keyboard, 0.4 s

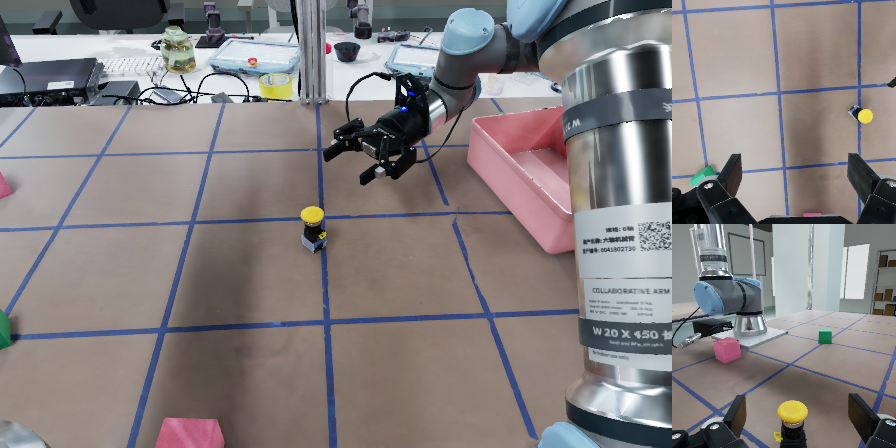R 13 420 612, -74 16 -65, -66 1 75, 87. L -251 174 584, 3 100 7, 100 -3 0, 87. Camera 556, 1 66 75, 100 -1 0

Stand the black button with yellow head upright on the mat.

esc
